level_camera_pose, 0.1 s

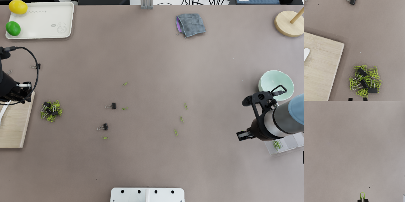R 334 684 117, 0 100 0, 97 0 26, 7. L -440 642 237, 0 100 0, 97 0 26, 18. Camera 785, 1 94 34, 100 -1 0
R583671279500600500597500526007 L390660309500600500597500526018

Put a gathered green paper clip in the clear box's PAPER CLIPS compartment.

R611668274500600500597500526007
